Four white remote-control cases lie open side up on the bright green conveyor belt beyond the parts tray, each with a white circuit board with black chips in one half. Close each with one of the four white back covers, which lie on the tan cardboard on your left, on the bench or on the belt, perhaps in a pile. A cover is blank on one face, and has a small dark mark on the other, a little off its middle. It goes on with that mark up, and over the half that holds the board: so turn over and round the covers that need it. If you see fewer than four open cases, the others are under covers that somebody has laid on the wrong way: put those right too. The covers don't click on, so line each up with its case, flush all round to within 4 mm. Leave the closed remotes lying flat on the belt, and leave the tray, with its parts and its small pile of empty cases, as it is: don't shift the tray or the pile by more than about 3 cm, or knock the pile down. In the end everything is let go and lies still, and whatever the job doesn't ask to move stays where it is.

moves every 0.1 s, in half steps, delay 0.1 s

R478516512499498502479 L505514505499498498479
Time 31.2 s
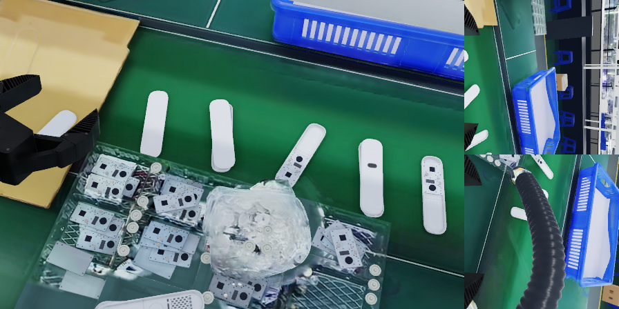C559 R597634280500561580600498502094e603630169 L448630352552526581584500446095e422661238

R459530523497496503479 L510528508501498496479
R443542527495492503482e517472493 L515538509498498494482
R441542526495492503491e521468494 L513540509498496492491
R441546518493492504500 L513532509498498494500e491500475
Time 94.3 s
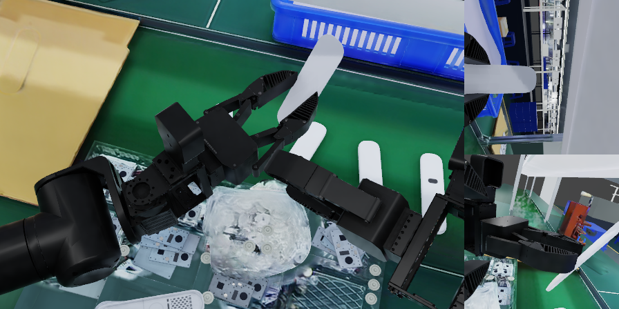C559 R508625321423525559539591513072e617594227 L520628352578485561563509423035e397632275

R494498502499492496500 L474512480532492512490
R494496500498492494500 L475512478532492512490
R492494500498492494500 L470516479532490512490
R492496502499492496500 L469514475534492512490
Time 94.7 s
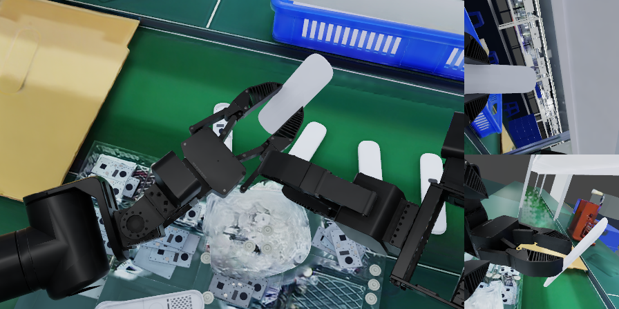C559 R506625320421528554541590514072e616593229 L515629348575476562566534433035e394631273

R494498502499492496500 L465516476534494512490
R496498501498492494500 L463514477534496510490
R494496500498492494500 L461514477534496510490
R494496502499492496500 L459514478534496510490
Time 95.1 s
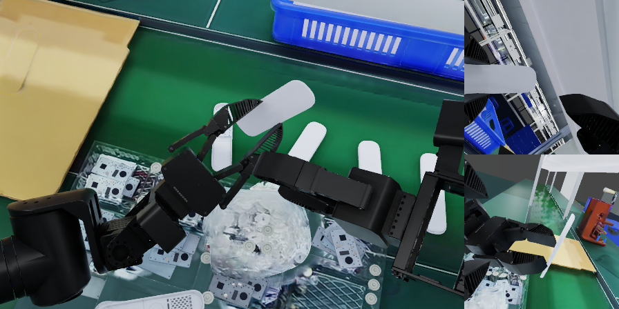C559 R505626320419531549543589515072e615591232 L508630343574466557565555448035e391630270

R494498500499492496500 L459512480536498509490
R496498501499492496500 L460512482536500509490
R496498499498490494500 L459512484536502509490
R496498501498492494500 L459510484536502509490
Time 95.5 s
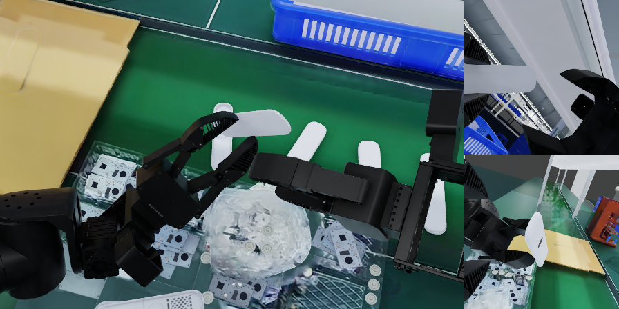C559 R504626319416535543545588517072e614589234 L500631338577456547562571466035e389628270

R497498503499492496500 L461506486535502507490
R498500501497492497500 L463504485535504507490
R498500501497492497500 L469504483535506507490
R498500501499492496500 L473504482537508507490
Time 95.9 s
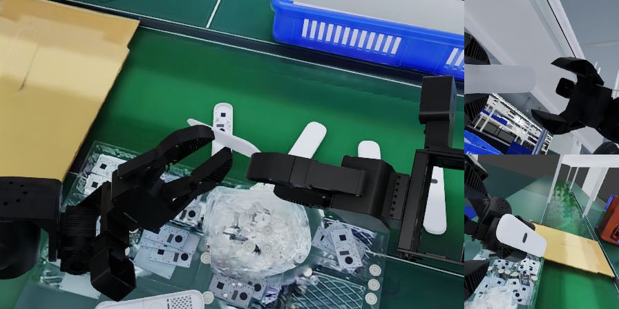C559 R503626319415537537546587518072e613587237 L493633334581450532557581484035e388626270

R498502501497492497500 L482502480537508507490
R500502500497490497500 L488498478535508507490
R501502502499494498500 L494496485519506503490
R501502504499496498500 L495496489518506504490
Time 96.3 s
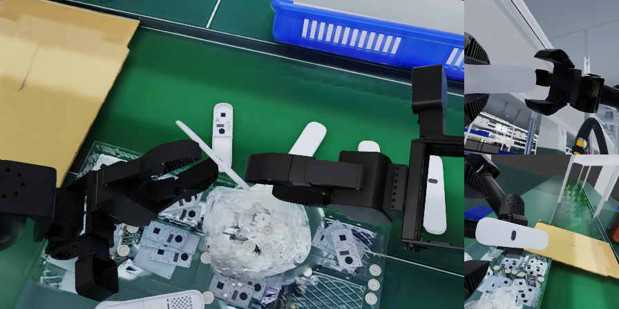C559 R502626318413539531546587519072e611586239 L490633329584448514552585502035e388624272

R498504499497496497500 L495498483522508505490
R500502500499496496500 L494496485520508505490
L496498491511504503490
R501502502499498498500 L496498493509502502490
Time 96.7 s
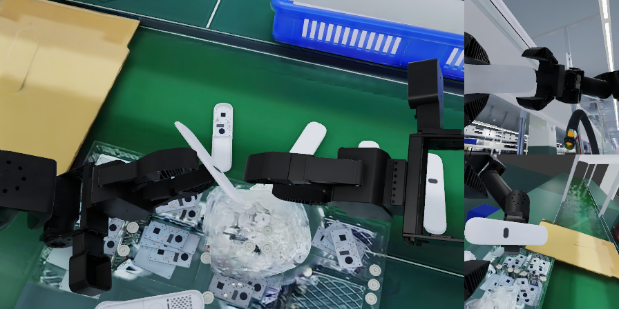C559 R502626318413541528547586520072e610585241 L489633326587450503549586510035e389623274

R498502499498496499500 L495498489511504501490
L495496489513506501490
R500502500499496498500 L496498491513504503490
L496500491513504503490
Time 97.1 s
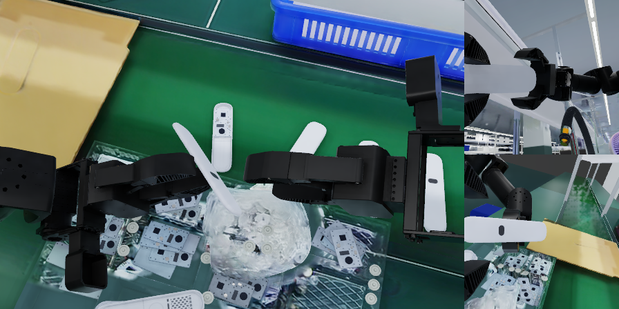C559 R502626318413542526547586520072e609585242 L489633324587451497548586516035e389622275

L496498491509504502490
L497498497
hold
hold
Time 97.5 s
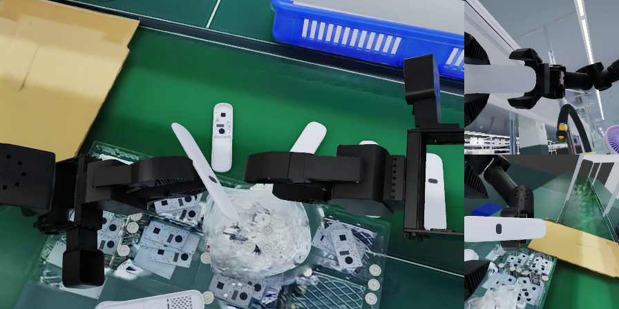C559 R502626318413542525548586520072e609585242 L488633323588453493548586520035e389622275

hold
hold
hold
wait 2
R485506504500498500483
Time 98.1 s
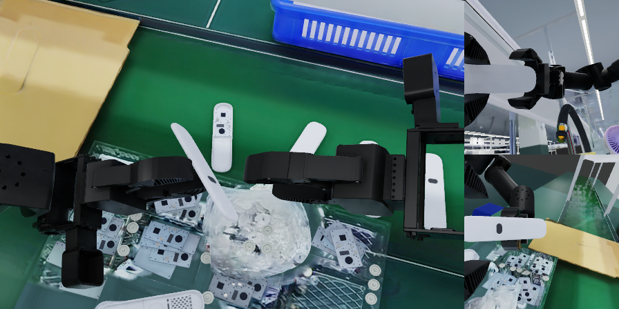C559 R502626318413542525547586521072e609585243 L488633323588453493548586520035e389621275

R471514508500498500483
R476512504500500500486
R482514501498500501494
R482512501
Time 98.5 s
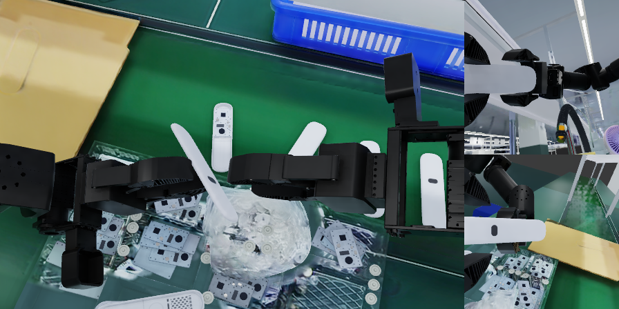C559 R498628319413542524547586521057e607585245 L488633323588453493548586520035e389621275

R479514499
R488510501
R491510496
R491510496
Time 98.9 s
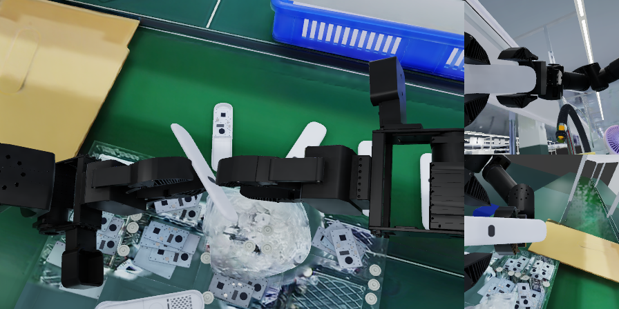C559 R495629319412542524547586521056e605586247 L488633323588453493548586520035e389621275

R490510494
R491508496
R493506498
R493508496
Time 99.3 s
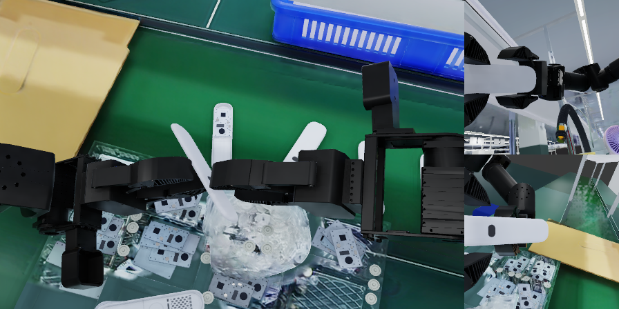C559 R493630319412542524547586521056e605587247 L488633323588453493548586520035e389621275

R493508496
R493508496
R497506497
R499504498
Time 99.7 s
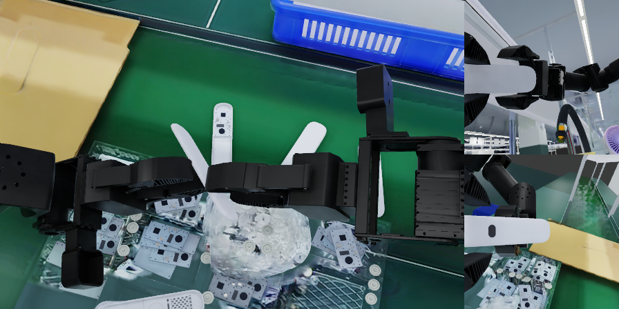C559 R492631318412542524547586521056e605587248 L488633323588453493548586520035e389621275

R500504500500500500469
R500504500500500500469
R499504498500500500475
R500500500500500500490
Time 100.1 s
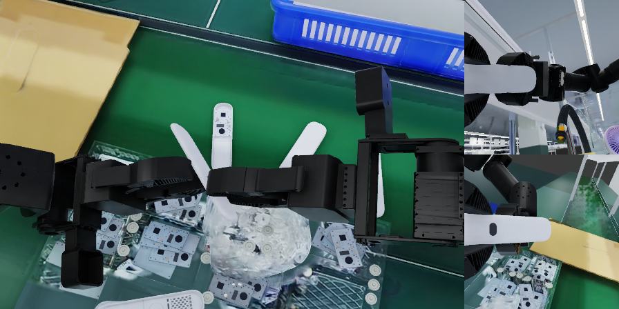C559 R492632318413542524547586521036e605587248 L488633323588453493548586520035e388621275

R500500500500500500490
R500500500500500500490
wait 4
L500500500500500500521
L500500500500500500521
L500500500500500500517
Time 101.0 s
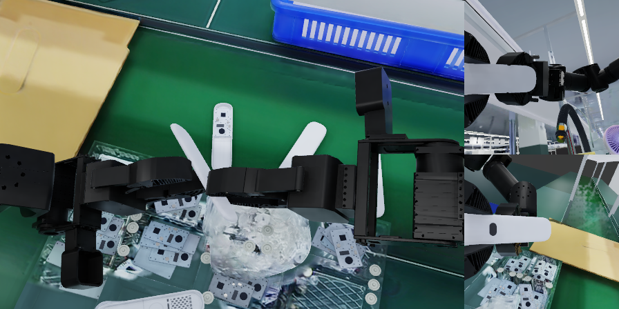C559 R492632318413542524547586521036e605587248 L488633323588453493548586520043e388621275

L500500500500500500507
hold
hold
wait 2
R515492510501500498490 L476512504500500500519
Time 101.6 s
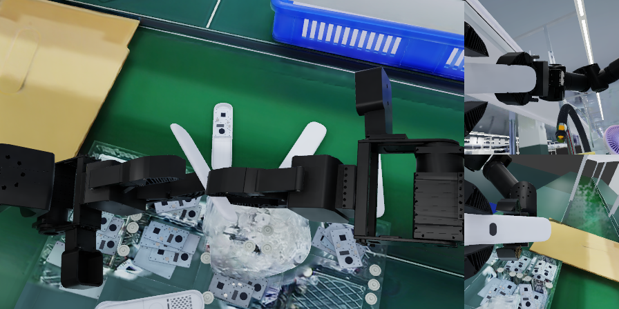C559 R492632318413542524547586521036e605587248 L488633323588453493548586520054e388621275

R530482519505500497490 L452524506500500500519
R528486526514502490490 L471522514488498509515
R517498525519502487490 L502512516475496517506
R516508529523500484490 L532500518472496520500
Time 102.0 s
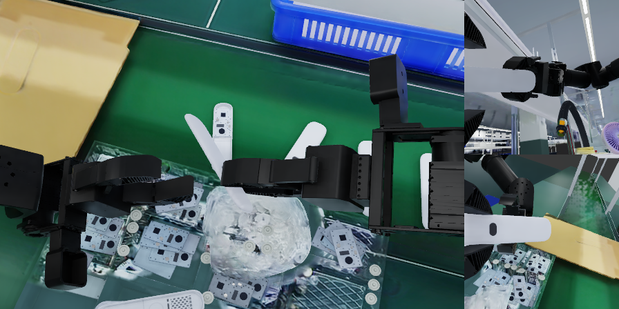C559 R496631321415545527552582526036e605586247 L483636325590456496544589515072e387620275

R525512539524498481490 L547502521470496520500
R531516546526498481490 L557500526470498518500
R535520547526498481490 L561502527468498521500
R538522544524496481490 L563498529470496520500
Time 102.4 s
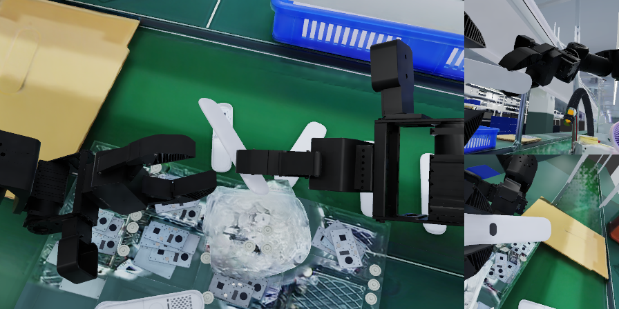C559 R502634329421551534562568540036e604584248 L493637330595471508529595495073e387619276

R540520543524496481490 L561498527470496520500
R544520540523494479490 L561496527470496520500
R543518536522492480490 L557494526473496522500
R544512532522490480490 L552492524473496522500
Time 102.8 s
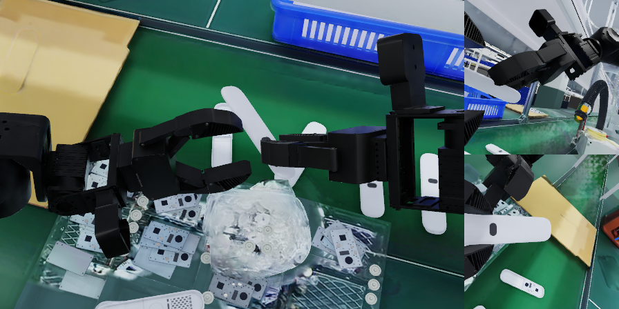C559 R510639337427556541568550554036e604583248 L506637337598490516514595474073e389617278

R544512526522488480490 L547492521471496522500
R542510520522488480490 L540492516471496522500
R544508517520488480490 L534488512473496524500
R537506513520486482490 L527488507473494524500
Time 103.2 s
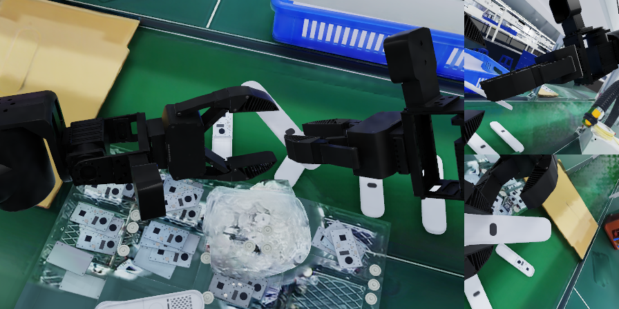C559 R519642342432560543569530566036e604582248 L514637341598511519499589454073e390614281

R532506510520486482490 L520486505473494524500
R521508501518484481490 L513488501476494525500
R511506495518482481490 L508486498476492525500
R501502489518480481490 L500484494476490525500
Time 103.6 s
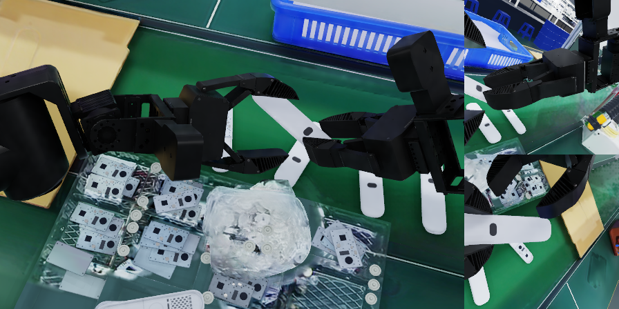C559 R524644344436562544563511577036e605580247 L518635342593532520487576436073e390609283

R496502485516480481490 L496484491478490525500
R489496482514478482490 L489480489478488525500
R489494480514478482490 L484480486478488525500
R487490481514478482490 L478478481480488526500
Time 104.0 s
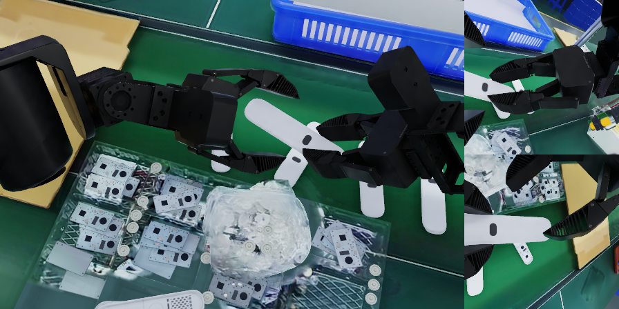C559 R524644341438566542552493585036e605577246 L516634340582553519480559422073e391603286

R484490477514476482490 L476480481482486527500
R487488481512478482490 L476480479484488525500
R489490482509482485490 L479480483487490520500
R492492486507486488490 L482484488490492517500
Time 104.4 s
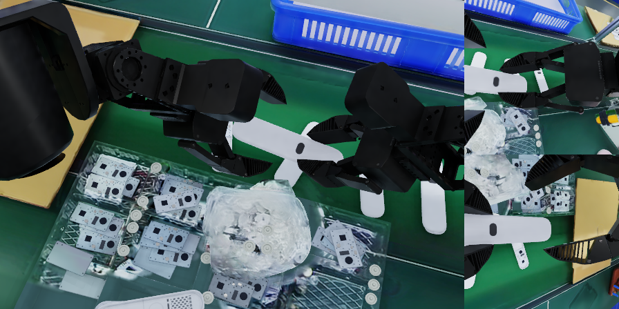C559 R521643337441570539536480591036e604574246 L510632336569571517478543412073e393597289

R496496491504492493490 L492490494496496509500
R496496491503492495490 L492492494496496507500
R497496490505492495490 L488498493494496510500
R498494492505492495490 L492494492496496509500
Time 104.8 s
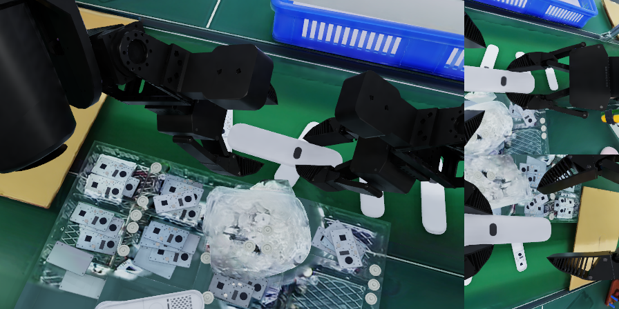C559 R520642335442572538529475592036e604572246 L508631335562577516478537410073e395593291

R498496492503494495490 L492498494496496507500
R498496494503494495490 L494498493496496507500
R498496492503494495490 L492498494496496507500
R498496494503494495490 L492496492496498507500
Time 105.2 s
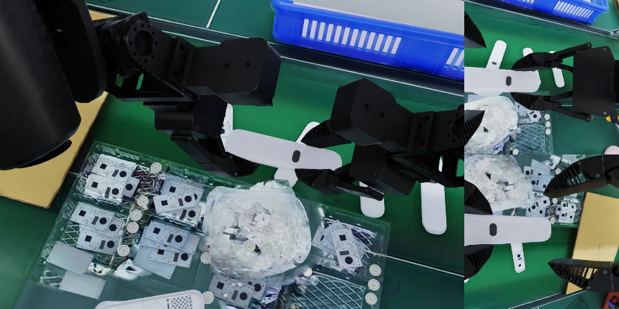C559 R520641334443573537524472593036e604570246 L506630334557581516479533408073e397591292

R497496495503496497490 L493498496495498505500
hold
hold
hold
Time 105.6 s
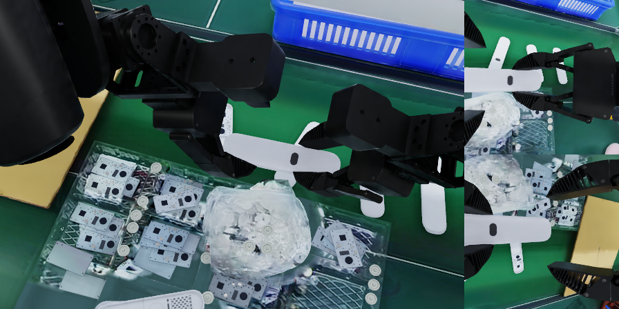C559 R519641333443574537521470593036e604570245 L505629333555582515479531407073e398590293

hold
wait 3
L511516501501502498482
L521530503500502494482
L515528500499502496486
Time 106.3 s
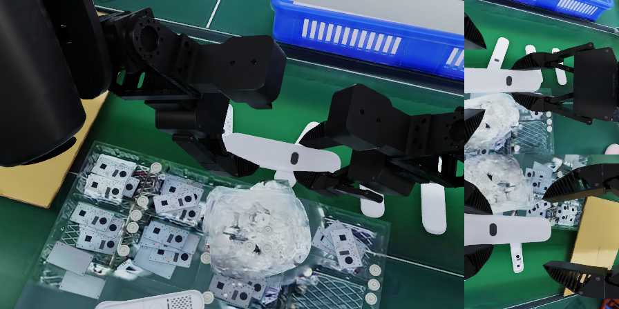C559 R519641333443574537521470593036e604570245 L506631333556582515479531407066e398590293

L511524501499502496494
L512522505
L509526504499500496500
L507516502
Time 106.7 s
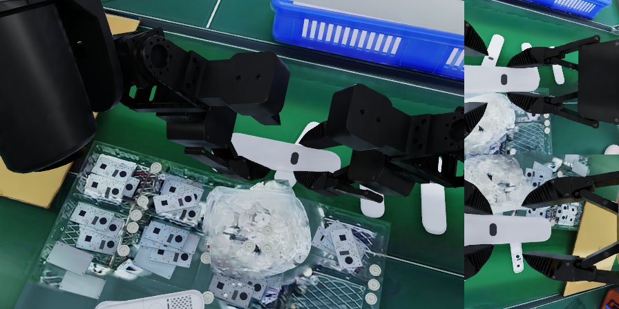C559 R519641333443574537521470593036e604570245 L509636334558580514479531407056e398593293

L505514503
L503512505
L505514503
L503512503
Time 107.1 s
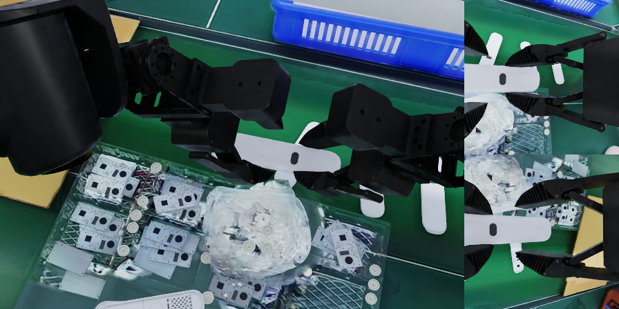C559 R519641333443574537521470593036e604570245 L510639334559580513479531407056e399595293

L503512503
L503512505
L502508501
L502504499
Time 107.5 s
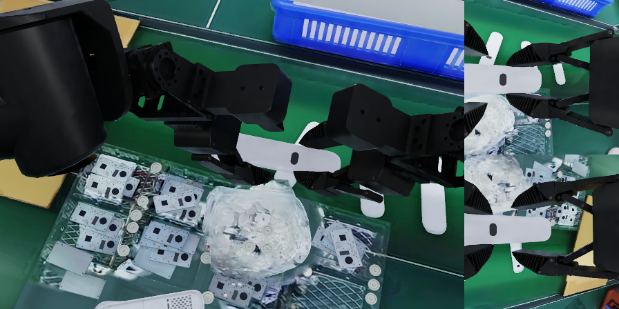C559 R519641333443574537521470593036e604570245 L510641335559580513479531407056e399596293

L500500500500502500469
L500500500500502500469
L501500502500500500476
L501500502500500500490
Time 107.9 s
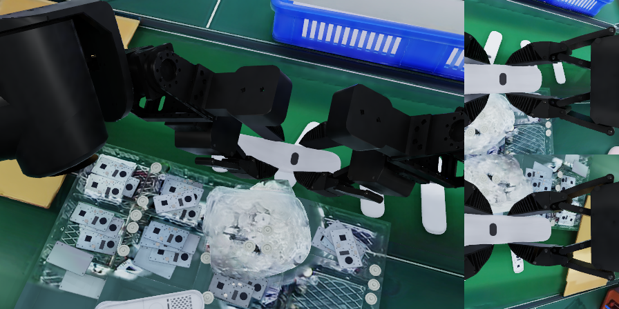C559 R520641333443574537521470593036e604570245 L510641335559580513478531407036e399596293

L501500502500500500490
L500500500500500500491
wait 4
R500500500500500500520
R500500500500500500520
R500500500500500500517
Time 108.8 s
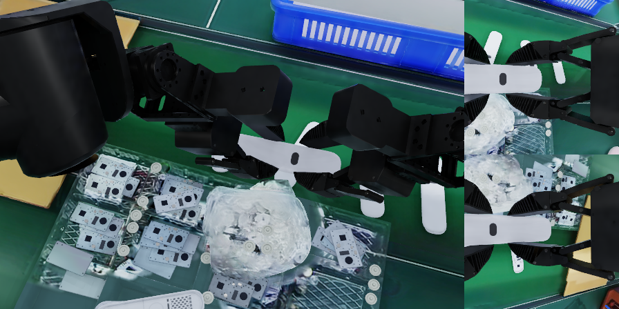C559 R520641333443574537521470593042e604570245 L510641335559580513478531407036e399596293

R500500500500500500507
hold
hold
hold
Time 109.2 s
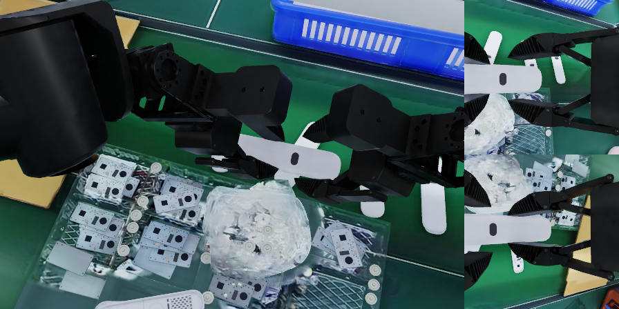C559 R520641333443574537521470593054e604570245 L510641335559580513478531407036e399596293

hold
R504496499500500500519 L500522508499496496490
R505492497500500500519 L498542515496494493490
R507490494500500500515 L486548516489484489490
R507490494498498501506 L476540519485476483490
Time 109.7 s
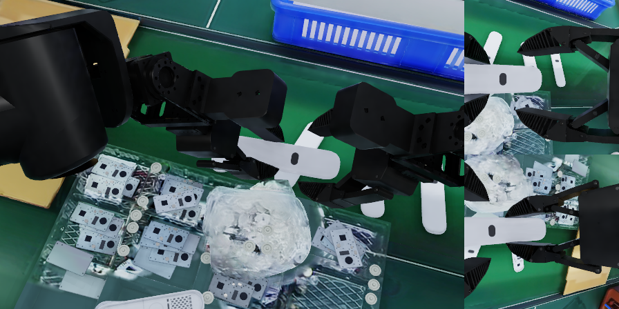C559 R520640332443573537521470593069e604569245 L510646337561578514483530406036e398598292

R507490494 L471534524485472481490
R507488496 L468538527485468481490
R509486496 L470536529485468483490
R509486494 L472534528484468486490
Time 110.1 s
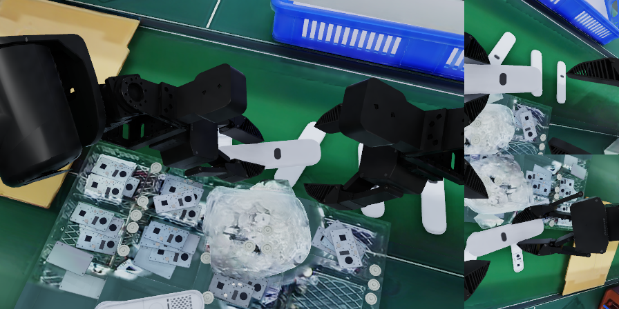C559 R521637331443574536520470593072e605568243 L505653342568571520507521402036e393604287

R510488491 L477528529484466488490
R510488489 L479526530485464490490
R507490486 L483526531485464491490
R506492484 L485526531485464491490
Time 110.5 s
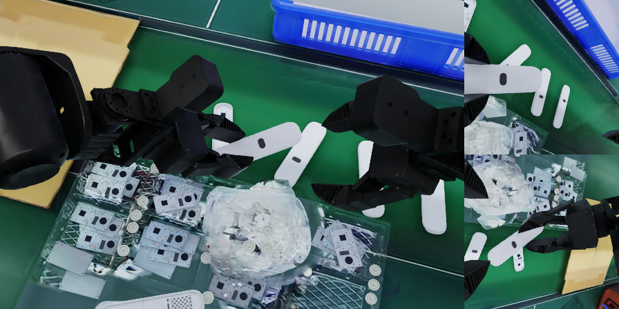C559 R523635330443574536521470593072e607567241 L500659348568568530533509406036e391608284

R505494480 L495524528486464493490
R505494478499502498500 L498522532486464495490
R502496477 L504520532484466496490
R500496477 L503520536485464498490
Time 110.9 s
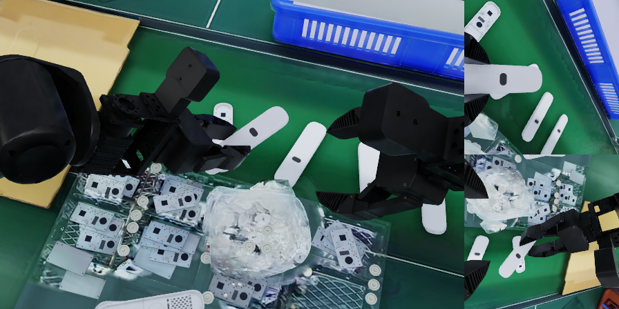C559 R524633326443574536521470593072e609566238 L499664354561569540557498418036e394612285

R500496477 L508520537485464500490
R500498475 L510522537486464502490
R501498473 L512522538486464504490
R501500473 L514522538486464504490
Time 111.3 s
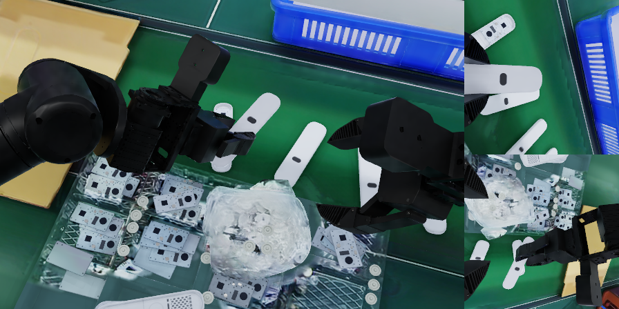C559 R524632321443574536521470593072e610565235 L500669362548574547577491436036e403617289

R500500475 L516524537487464506490
R499500473 L514526538487462506490
R499498473 L514532529487462507490
R499500473 L512540524490464509490
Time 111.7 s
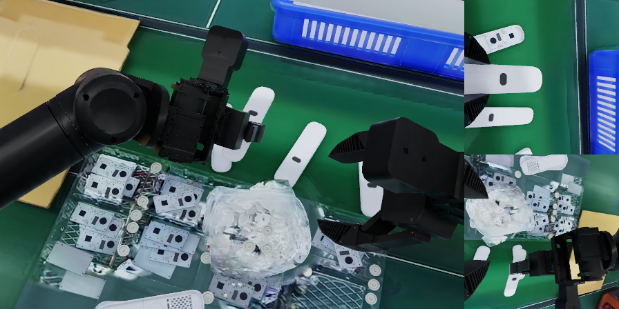C559 R523631316443574536521470593072e612565231 L502675369531580551591491460036e416621293

R500500477 L513540517492468508490
R501500479 L508540508492472508490
R502500483 L507534504493478506490
R501502489 L504522501497488503490
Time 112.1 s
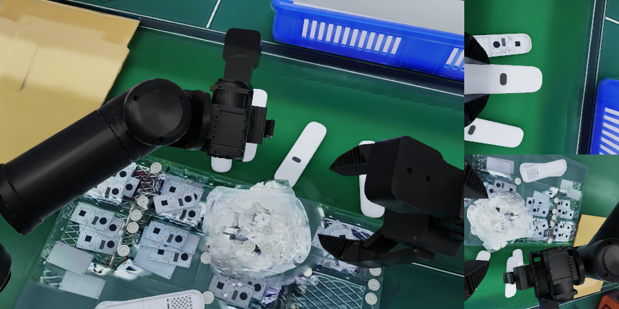C559 R523631312443574536521470593072e613565229 L504682373514584552598495482036e427624294

R502504493 L502518501497490503490
R502504491 L501518502497488505490
R502502491 L506516500497488503490
R500502494 L504512501499490502490
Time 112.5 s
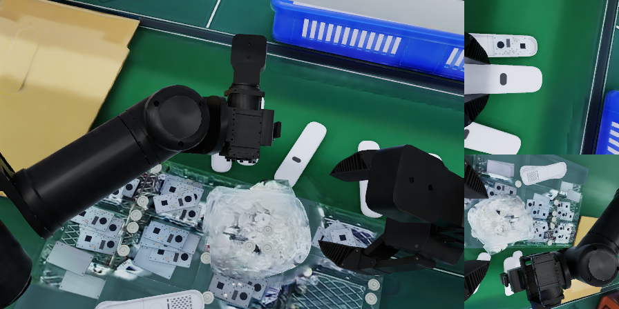C559 R523631310443574536521470593072e614565228 L504685373507586551600497491036e432626294

R500502494 L501512502499492502490
R502502493 L502512499499494502490
R502502493 L500512500499492502490
R502502493 L502512501499492502490
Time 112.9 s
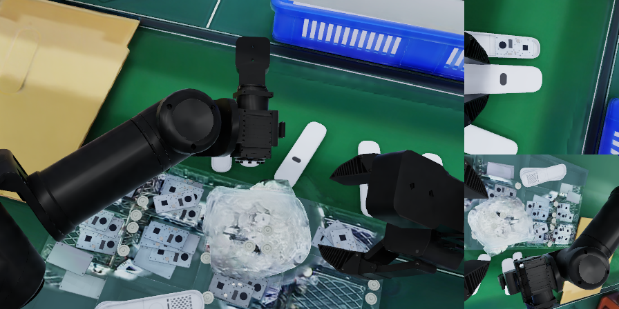C559 R523631309443574536521470593072e614565227 L505687374503586550600499497036e436626294

R501502496 L502510499
L502504499
hold
hold
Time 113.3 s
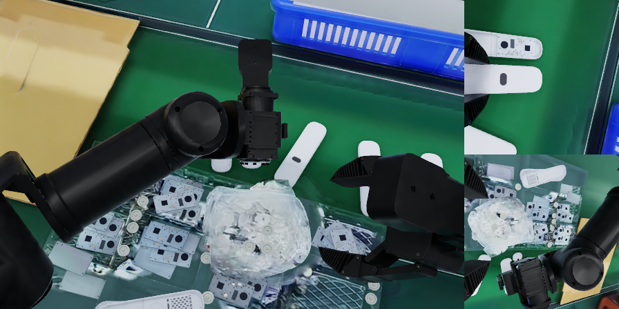C559 R523631308443574536521470593072e614565226 L505688374500587550600500499036e437627294

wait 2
L479504506
L455506510504500499490
L441510513
L449514511504500501490
L463516510
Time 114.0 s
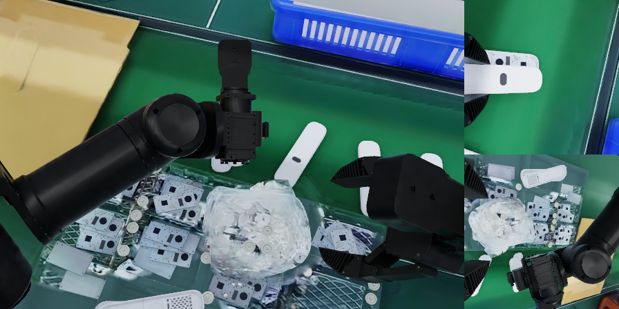C559 R523631308443574536521470593072e614565226 L497690376500586552600500499036e431627293

L472522505
L484524500
L490522501
L496516499
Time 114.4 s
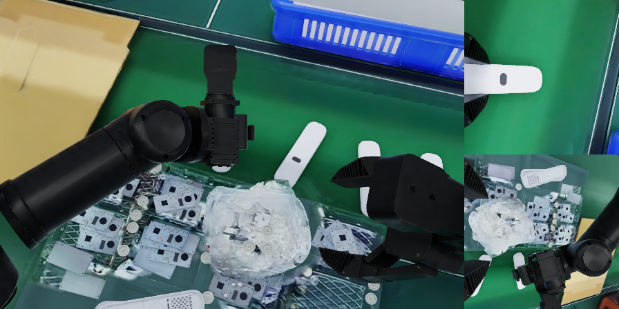C559 R523631308443574536521470593072e614565226 L492693377500585553600500499036e428628292

L498512499
L499508498
L499504498
hold
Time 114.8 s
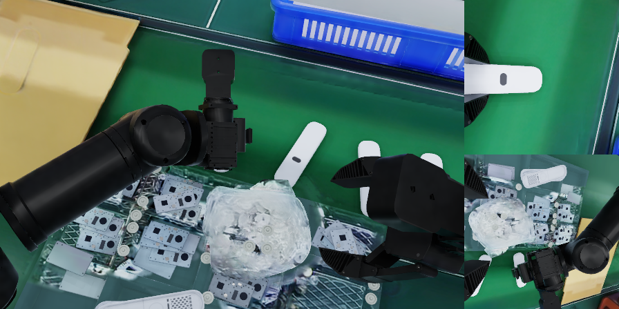C559 R523631308443574536521470593072e614565226 L491695377500585553600500499036e428628292

hold
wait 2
L502502499502500499521
L502502499502500499521
L500502500500500500517
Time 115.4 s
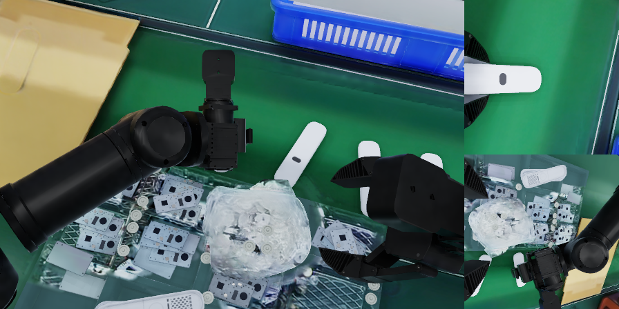C559 R523631308443574536521470593072e614565226 L492695377500585553600500499043e428628292

L498500501500500500507
hold
hold
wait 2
L499478498500500500519
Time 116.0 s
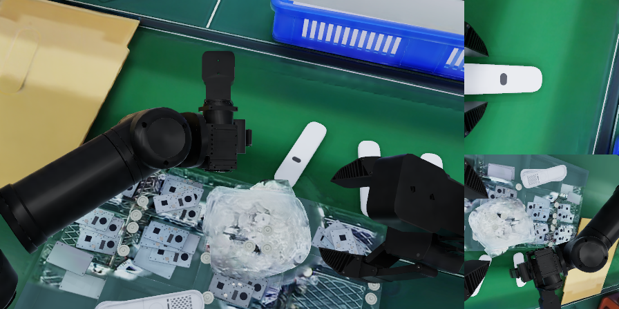C559 R523631308443574536521470593072e614565226 L492696377500585553600500499055e427628292

L499458496500500500519
L498438492502500499515
L496428486502500499506
L495422474
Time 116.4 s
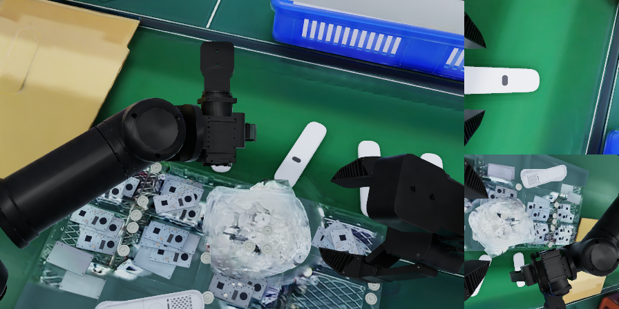C559 R523631308443574536521470593072e614565226 L491688375499585553600501500073e424627292

L494418469
L489420459
L488422454
L495454472e469478502
